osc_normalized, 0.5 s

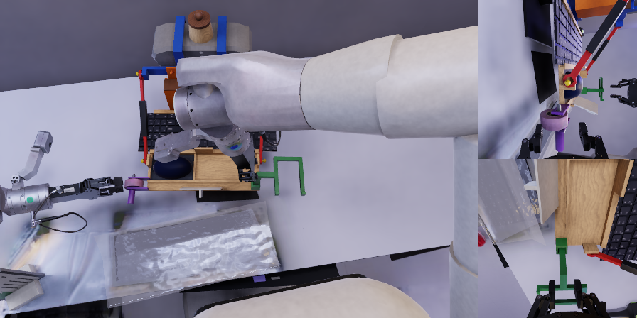R 359 -52 217, -4 -26 -97, 98 -22 2, 26. L 425 256 114, 6 -95 -30, -7 -30 95, 51. Camera 124 29 848, 38 -9 -92, -22 -98 0

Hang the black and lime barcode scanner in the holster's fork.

[0.075, -0.109, 0.006, 0.026, -0.041, -0.046, -0.89, 0.000, 0.000, 0.000, 0.000, 0.000, 0.000, -0.46]
